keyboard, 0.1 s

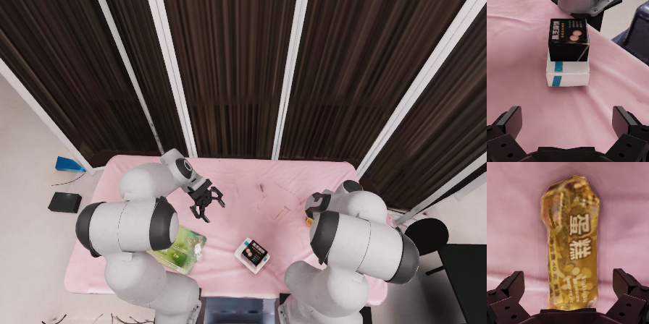R 399 1150 462, 0 100 -1, 66 1 75, 84. L -109 1060 467, 57 67 -49, -65 0 -76, 85. Camera 1232, 1 82 57, 100 -1 0

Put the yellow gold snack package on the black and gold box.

R> f9 s1
